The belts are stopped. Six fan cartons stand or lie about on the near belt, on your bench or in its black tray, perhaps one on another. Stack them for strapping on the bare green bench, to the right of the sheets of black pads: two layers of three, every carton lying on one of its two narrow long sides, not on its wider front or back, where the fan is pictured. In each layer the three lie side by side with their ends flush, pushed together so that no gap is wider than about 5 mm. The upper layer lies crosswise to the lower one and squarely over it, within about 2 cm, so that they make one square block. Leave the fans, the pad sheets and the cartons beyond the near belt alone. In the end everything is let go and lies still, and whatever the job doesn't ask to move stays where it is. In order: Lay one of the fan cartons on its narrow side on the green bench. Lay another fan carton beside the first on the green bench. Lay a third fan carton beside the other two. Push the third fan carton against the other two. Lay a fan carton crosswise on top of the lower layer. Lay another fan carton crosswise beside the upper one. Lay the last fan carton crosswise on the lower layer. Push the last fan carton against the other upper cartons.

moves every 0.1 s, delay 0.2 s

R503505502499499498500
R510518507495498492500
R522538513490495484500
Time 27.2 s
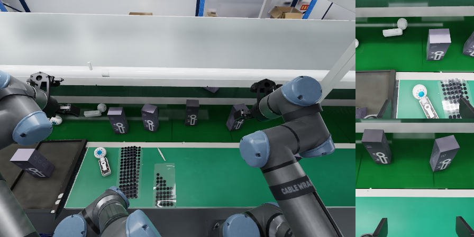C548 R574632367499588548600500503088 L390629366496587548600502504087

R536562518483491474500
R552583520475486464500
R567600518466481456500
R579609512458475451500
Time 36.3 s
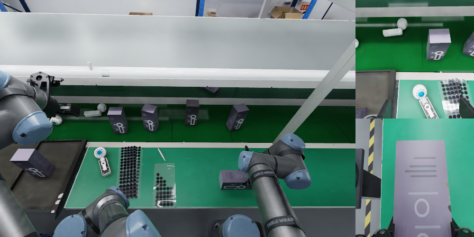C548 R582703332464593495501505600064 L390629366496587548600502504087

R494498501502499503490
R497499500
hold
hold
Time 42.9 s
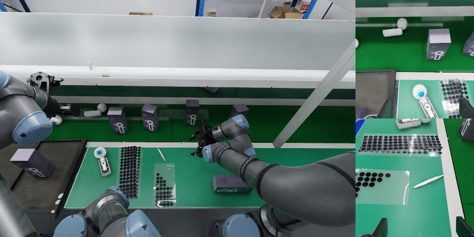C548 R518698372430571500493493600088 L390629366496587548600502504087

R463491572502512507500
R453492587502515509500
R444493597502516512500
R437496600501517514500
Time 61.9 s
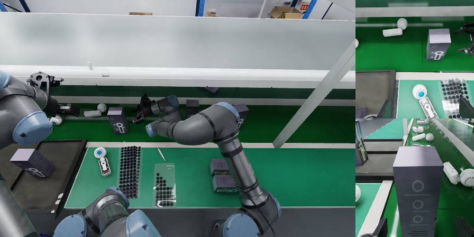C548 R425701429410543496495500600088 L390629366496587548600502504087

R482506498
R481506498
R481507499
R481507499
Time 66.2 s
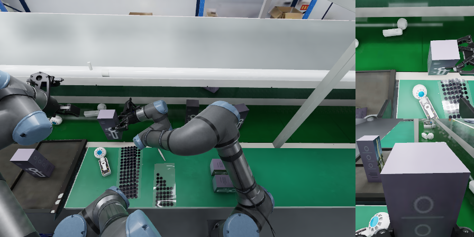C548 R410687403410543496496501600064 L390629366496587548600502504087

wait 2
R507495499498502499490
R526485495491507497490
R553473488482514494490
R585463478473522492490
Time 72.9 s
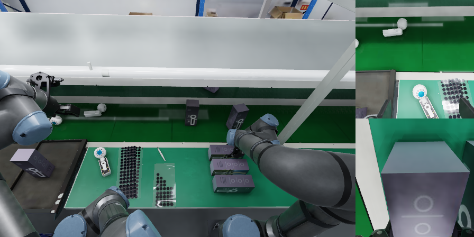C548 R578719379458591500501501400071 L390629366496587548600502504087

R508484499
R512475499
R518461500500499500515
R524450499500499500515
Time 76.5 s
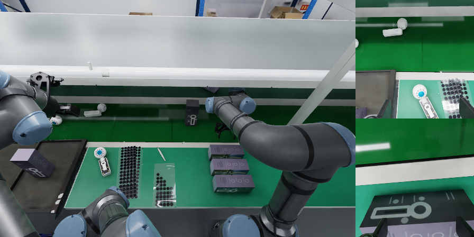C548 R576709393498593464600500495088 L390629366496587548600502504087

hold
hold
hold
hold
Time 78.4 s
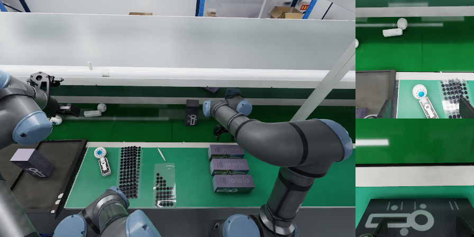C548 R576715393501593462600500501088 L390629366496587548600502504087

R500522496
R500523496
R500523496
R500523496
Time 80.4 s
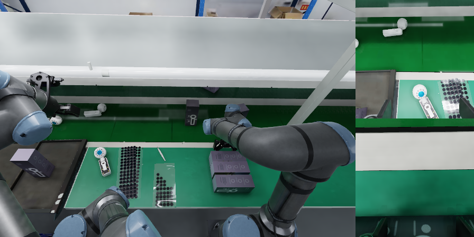C548 R576730377501593462600500501088 L390629366496587548600502504087

R500499490
R500499493
R500499495
R500495500
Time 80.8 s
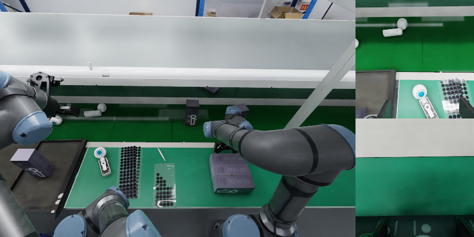C548 R576730373501593462600500501088 L390629366496587548600502504087

R500491505
R500481513
R500472521
R500454523
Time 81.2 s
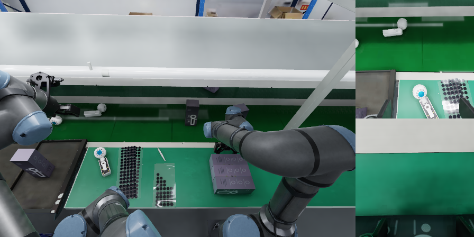C548 R576729373501593462600500501088 L390629366496587548600502504087

R500439523
R500437519
R500439515
R501453510
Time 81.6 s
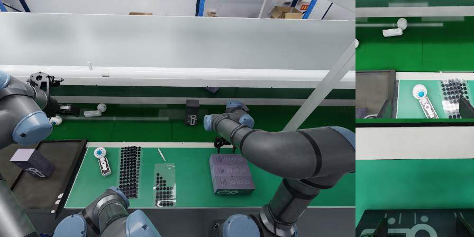C548 R576720378501592462600500501088 L390629366496587548600502504087

R501465507
R501478504
R501487502
R501492501
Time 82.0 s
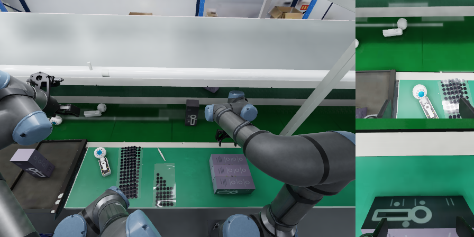C548 R575708381501592462600500501088 L390629366496587548600502504087

R501495501
R501496501
R501497501
R501497501
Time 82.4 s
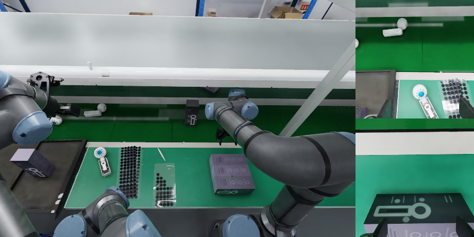C548 R576706381501592462600500501088 L390629366496587548600502504087

R500498501
hold
hold
hold
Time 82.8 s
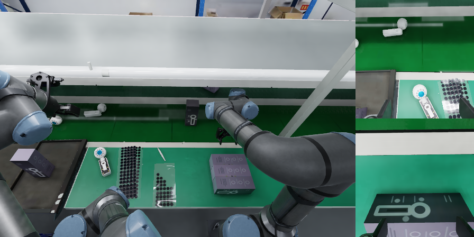C548 R576706381501593462600500501088 L390629366496587548600502504087

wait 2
R501501500
R503502502500502497500
R506505504501504494500
R509507507502506489500
R513510511503508485500
R516513515504511480500
R520515519505513476500
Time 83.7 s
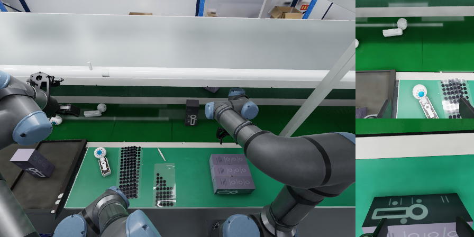C548 R577706382503593463600495498088 L390629366496587548600502504087

R522515523507515473500
R524515527510517470500
R525514532513519468500
R525512537517520466500
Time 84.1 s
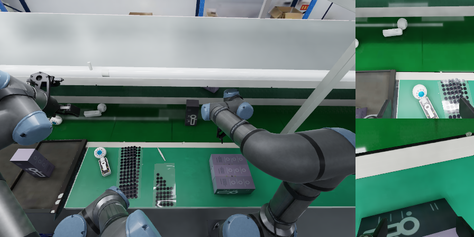C548 R581709386517593466597477487088 L390629366496587548600502504087

R525509540521520465500
R523506544524521465500
R521503547528520465500
R518500549531520466500
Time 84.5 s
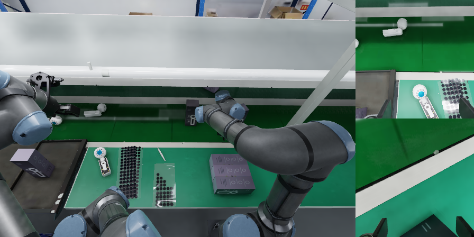C548 R587712395538589474583455468088 L390629366496587548600502504087

R514497551534519467500
R510493551537518469500
R506490551539516472500
R502488551540515474500
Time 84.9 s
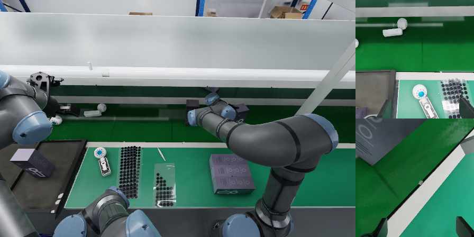C548 R592711407559580488561446442088 L390629366496587548600502504087

R498486549540513477500
R495485547540511479500
R492484544539509482500
R489483541537507485500
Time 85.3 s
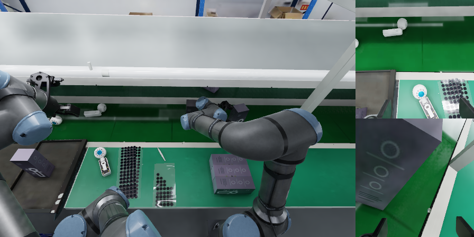C548 R593709419575567503541458419088 L390629366496587548600502504087

R488484536534505487500
R487485531530503489500
R488487526526502491500
R489489521521501494500
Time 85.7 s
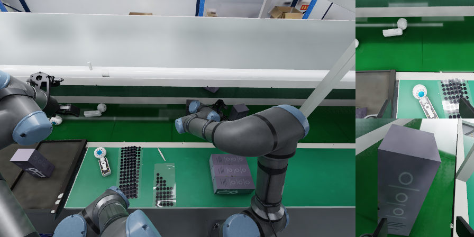C548 R591704429583553517531481407088 L390629366496587548600502504087

R492493515515501496500
R495496509509500497500
R497499505505500498500
R498501502
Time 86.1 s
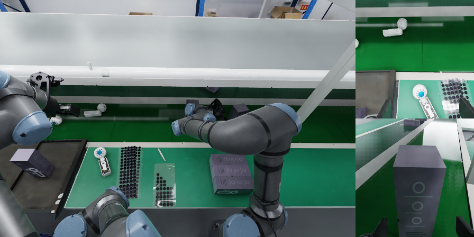C548 R588701434586544525529497404088 L390629366496587548600502504087

R499502501
R499502500
R499502500
R500502499
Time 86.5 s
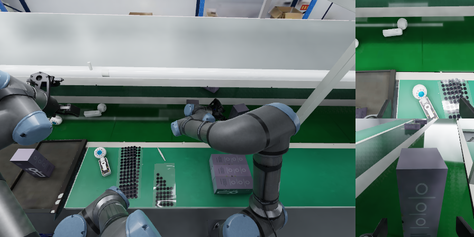C548 R588700435587542526529500404088 L390629366496587548600502504087

R500502499
R500502499
R500502499
R500502500
R500502500
R500502500
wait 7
R505501501
R510503502
R515505503
R519507504
R520508504
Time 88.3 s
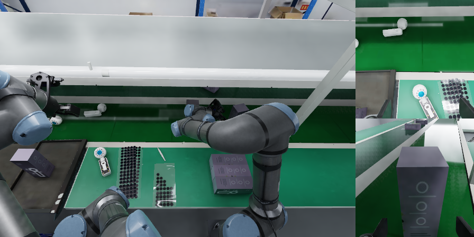C548 R588701435587542527529500404088 L390629366496587548600502504087

R521508505
R521509505
R522509505
R522509505
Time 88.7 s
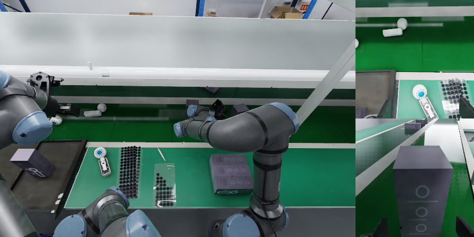C548 R593703437587542527529500404088 L390629366496587548600502504087

R522510505
R519509505
R517508504
R513506503500501500460
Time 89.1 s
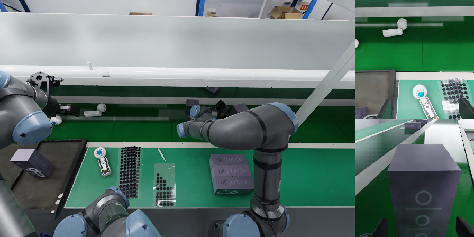C548 R597705438587542527529500404088 L390629366496587548600502504087

R510504502500501500460
R507502501500501500460
R504501501
R502500501500500500460
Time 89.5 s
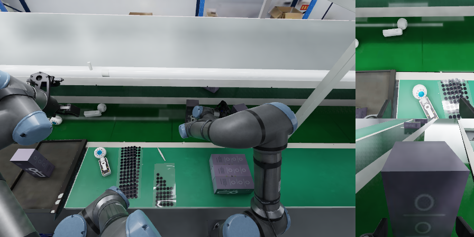C548 R601707439587542526529500404079 L390629366496587548600502504087

R502500501500500500460
R502500501500500501460
R501500500500500501460
R501496500
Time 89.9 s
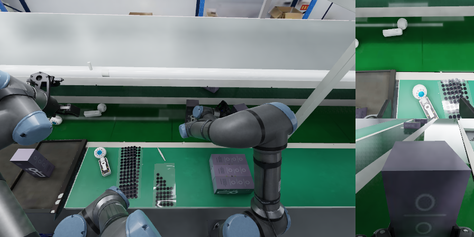C548 R601707439587542526529500404064 L390629366496587548600502504087

R501492500
R501482498
R501472497
R501461486
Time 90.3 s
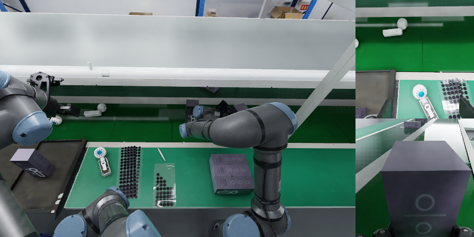C548 R601707439587542526529499404064 L390629366496587548600502504087

R501454474
R500452463
R500451454
R500457456
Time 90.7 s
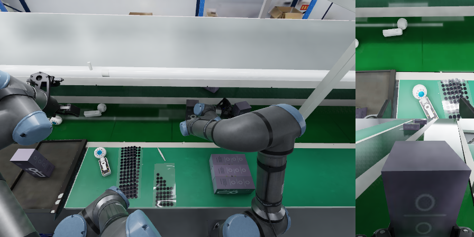C548 R602699436587543526529499404064 L390629366496587548600502504087

R500463460
R500472470
R500480478
R500487486
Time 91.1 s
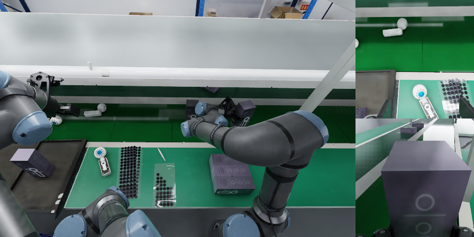C548 R602689426587543526529499404064 L390629366496587548600502504087

R500492492
R500495495
R500497498
R500498499
